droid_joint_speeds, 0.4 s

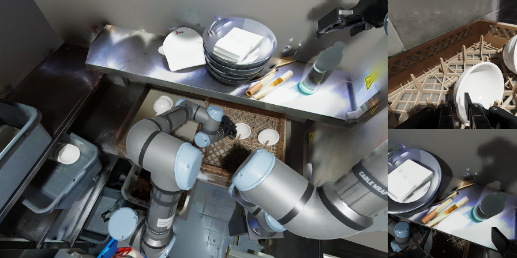R joints 44 -102 42 -53 -69 -43, 373 -356 746, 51 -1 -86, 2 -100 3, 88. L joints -120 -120 -96 -179 -72 -159, 491 -223 94, 53 -66 -54, -82 -56 -13, 20. Camera -86 38 1063, 51 -3 -86, -5 -100 0

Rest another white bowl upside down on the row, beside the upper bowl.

[0.00, 0.00, 0.00, 0.00, 0.00, 0.00, 0.00, 0.00, -0.02, 0.02, 0.00, 0.00, 0.00, 1.00]
